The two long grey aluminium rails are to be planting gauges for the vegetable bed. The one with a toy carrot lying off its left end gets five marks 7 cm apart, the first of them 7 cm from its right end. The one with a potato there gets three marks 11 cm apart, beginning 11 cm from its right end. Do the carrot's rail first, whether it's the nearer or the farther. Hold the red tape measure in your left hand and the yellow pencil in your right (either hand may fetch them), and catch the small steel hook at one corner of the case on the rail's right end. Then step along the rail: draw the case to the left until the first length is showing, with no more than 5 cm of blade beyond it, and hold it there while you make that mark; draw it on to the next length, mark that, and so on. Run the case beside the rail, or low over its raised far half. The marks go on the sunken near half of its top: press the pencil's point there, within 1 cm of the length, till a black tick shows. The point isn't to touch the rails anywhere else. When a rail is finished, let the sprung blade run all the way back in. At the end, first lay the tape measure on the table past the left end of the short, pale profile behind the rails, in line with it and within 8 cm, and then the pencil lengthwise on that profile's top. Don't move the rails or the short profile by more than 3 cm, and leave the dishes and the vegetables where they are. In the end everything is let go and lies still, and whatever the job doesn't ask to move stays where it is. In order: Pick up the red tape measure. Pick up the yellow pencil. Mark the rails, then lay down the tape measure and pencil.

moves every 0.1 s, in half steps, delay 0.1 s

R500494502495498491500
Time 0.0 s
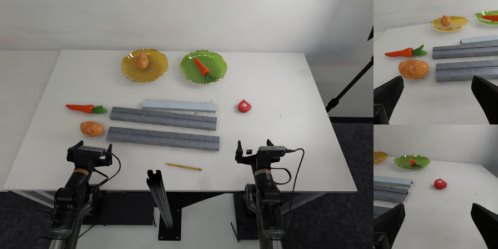C559 R563688347503526596600490499100 L415694349505536593599511491100

R500488502488494480500
R501476510475486459500
R502464518467478442500
R504460533458470427500
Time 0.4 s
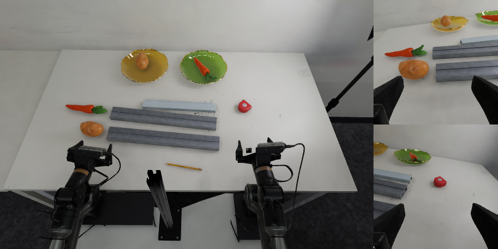C559 R563685348503537593597476506100 L415694349505536593599511491100

R507460543455466420500
R507468557453460420494
R508476565453458420494
R509488576453452422495
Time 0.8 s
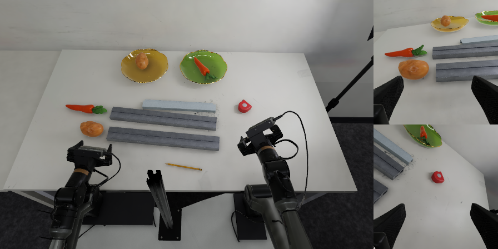C559 R563679356505558581574443536095 L415694349505536593599511491100

R510494582452452426500
R510506590452448426500
R509514594452448428500
R507528597452446430495
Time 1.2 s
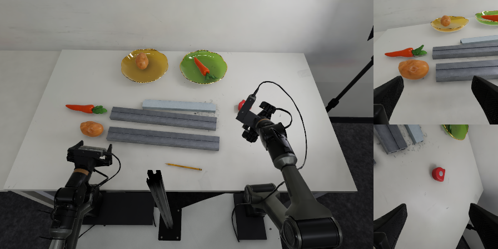C559 R565679371512575566535435568093 L415694349505536593599511491100

R506538599450444432495
R506554599447442433500
R504562599447440435500
R505576597447438437500
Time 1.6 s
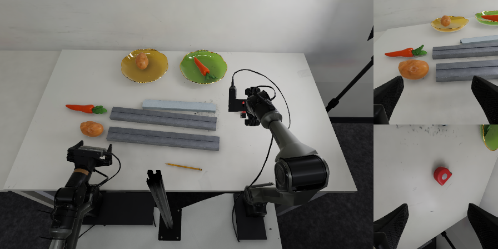C559 R565688388522585547489454588089 L415694349505536593599511491100

R503586595447438439500
R503586581450442446500
R502580569455448452500
R503556543468464466500
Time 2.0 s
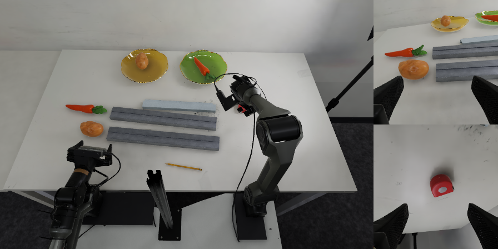C559 R564702402534588532451487586089 L415694349505536593599511491100

R505534525479478477500
R505514511489488487500
R504504504495494491500
R502500502497496494500
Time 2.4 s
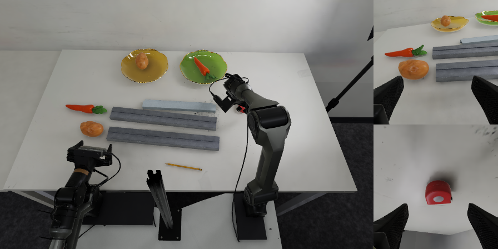C559 R565707405538588529443498582089 L415694349505536593599511491100

R502500502497496494500
R502502500496498496500
R504502500496498496500
hold
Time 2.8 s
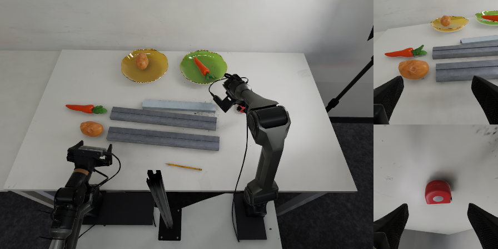C559 R565707405539588528443499582089 L415694349505536593599511491100

hold
hold
hold
hold
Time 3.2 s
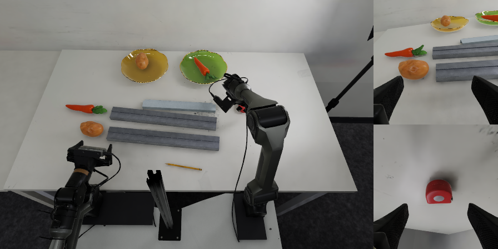C559 R565707405540587528442500582089 L415694349505536593599511491100

R504510504
R507520509
R516538516
R523552525502502500500
R527556527
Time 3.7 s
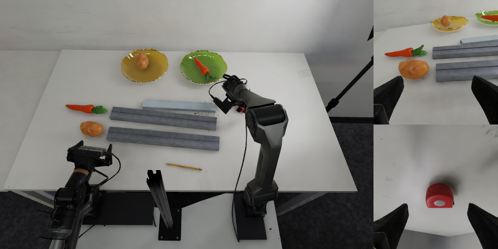C559 R567712406541587526441503581089 L415694349505536593599511491100

R529554526
R522538521506502503500
R516524516506502503500
R509512511506502503500
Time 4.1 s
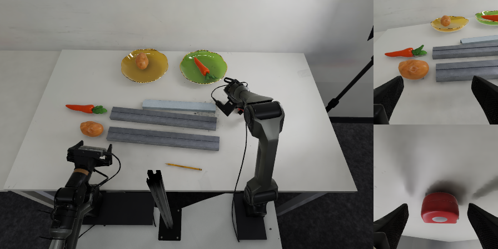C559 R570719409542587526442504581089 L415694349505536593599511491100

R505506507
R504502504
R504502502
R504502502
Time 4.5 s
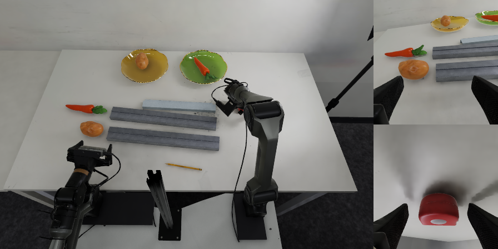C559 R570720410541587527442503581089 L415694349505536593599511491100

R504502500
hold
hold
hold
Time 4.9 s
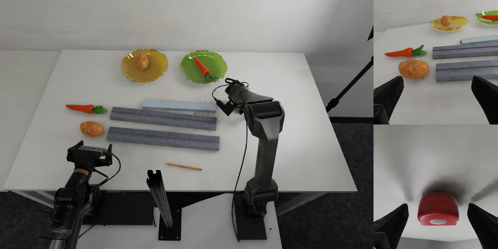C559 R571720410541587528442501582089 L415694349505536593599511491100

hold
hold
hold
R500498502500500500460
R500498502500500500460
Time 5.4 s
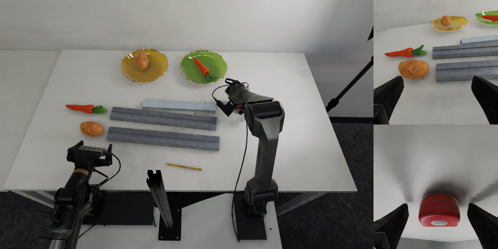C559 R571720410541587527442501582074 L415694349505536593599511491100

R500498500500500500460
R500498500500500500460
R500494500500500500460
R500488502500500500460
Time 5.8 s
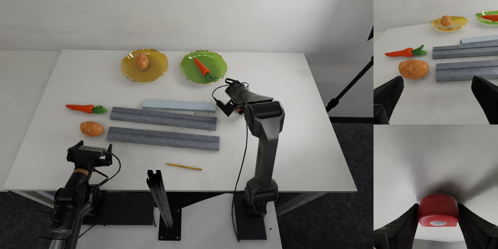C559 R571720410541587527442501582055 L415694349505536593599511491100

R486470512507502505490
R473452525515506512490
R436430551533514530490
R401416571547520546490
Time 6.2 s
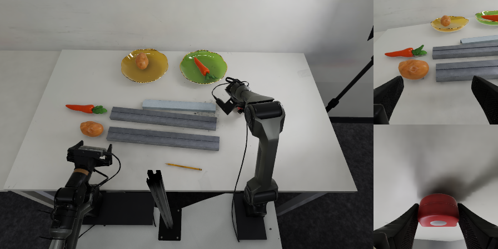C559 R569717412537588531445494584055 L415694349505536593599511491100

R367412583557526561490
R345412588560528572490
R335414581557530581490
R334414573552530587490
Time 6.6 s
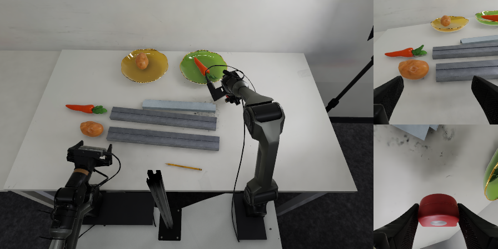C559 R548706425515584551468455583055 L415694349505536593599511491100

R336418561544530592490
R337422553537530595490
R340432542529532598490
R343446534521534599490
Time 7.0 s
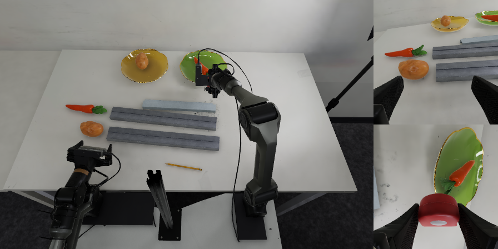C559 R524697433488573567511433574055 L415694349505536593599511491100

R352470525511534598490
R359486518502534599490
R370506511494536598490
R376520506490538598490
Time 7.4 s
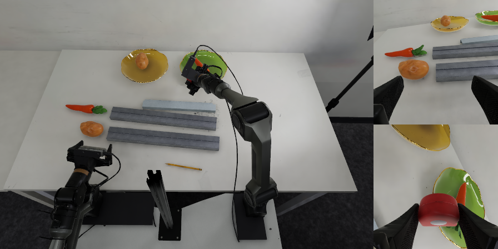C559 R503698436469561573556450566055 L415694349505536593599511491100

R393542501485540591490
R406562497482540584490
R432570496484532565490
R454568497488524547490
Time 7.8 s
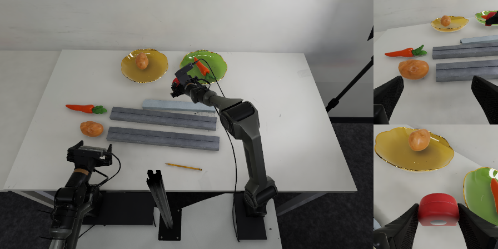C559 R488710435461554575584488553055 L415694349505536593599511491100

R472546501495514528490
R483524504500508516490
R487504505505502511490
R490502503505500507490
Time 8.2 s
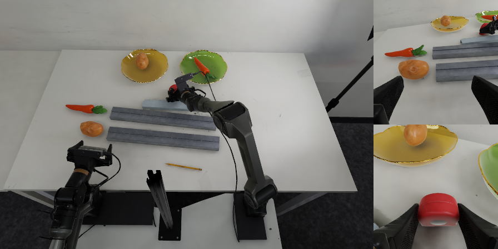C559 R486717434460552575588499547055 L415694349505536593599511491100

R490502501
R490502499
R492500499
R492502499
